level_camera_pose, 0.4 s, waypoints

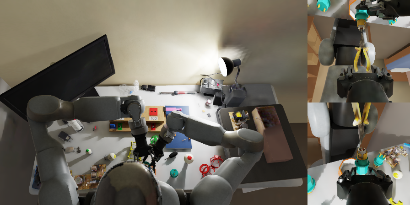R -17 1214 234, -52 59 -62, -84 -25 47, 34. L -5 1037 168, 21 53 -82, 97 -3 23, 55. Camera 1305, 2 90 44, 100 -2 0
R496803308448559438416475547034 L499759292521553418597497523055

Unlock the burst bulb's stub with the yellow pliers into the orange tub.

R496803308448559438416475547000 L497762293521554419597495522013
